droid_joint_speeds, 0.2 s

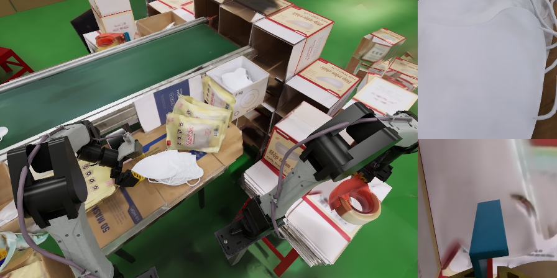R joints -96 111 88 -65 -1 -19, -36 -571 83, 2 -4 -100, -97 -24 -1, 5. L joints -8 124 87 -67 48 101, 333 28 56, -26 -70 -66, -96 27 9, 92. Camera -111 8 726, 53 -28 -80, -47 -88 1

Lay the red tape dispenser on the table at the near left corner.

[0.02, 0.03, 0.00, 0.00, 0.01, 0.00, 1.00, 0.01, 0.00, 0.05, -0.08, 0.00, 0.01, 0.03]
